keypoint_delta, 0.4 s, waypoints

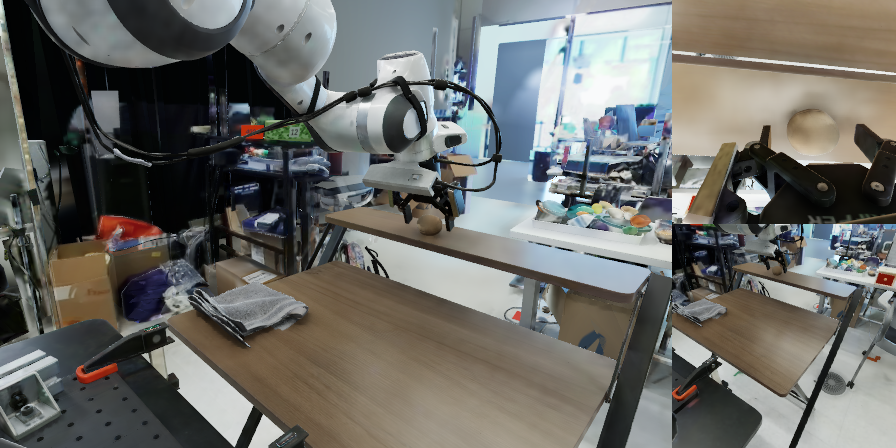R 191 228 810, 26 91 31, -78 1 63, 89. Camera 373, 0 27 96, 100 0 0

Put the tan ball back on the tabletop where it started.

R499500501497500503504500497
